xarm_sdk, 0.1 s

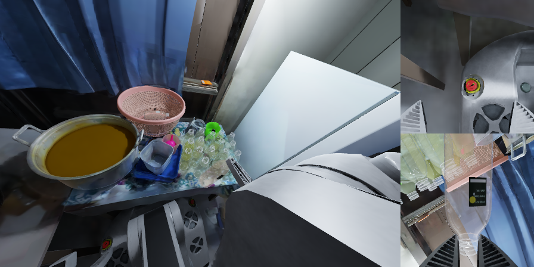R 153 -303 287, 99 12 6, -14 87 48, 26. L 102 253 -122, 35 0 -94, 0 -100 0, 119. Base. Head -30 50. Camera 47 -8 649, 54 -46 -70, -42 -87 24
right.set_servo_cartesian([152.9, -302.9, 287.3, 82.7, 61.2, 90.6])
right.set_gripper_position(187)
left.set_servo_cartesian([102.1, 253.5, -121.8, 179.7, -20.3, 0.1])
left.set_gripper_position(844)
base.move(0.0, 0.0, 0.0)
head.move(-29.8, 49.6)

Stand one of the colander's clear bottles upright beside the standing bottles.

right.set_servo_cartesian([150.2, -313.4, 261.8, 92.7, 75.3, 100.5])
right.set_gripper_position(168)
left.set_servo_cartesian([102.1, 253.6, -121.8, 179.8, -20.3, 0.1])
head.move(-29.7, 49.6)
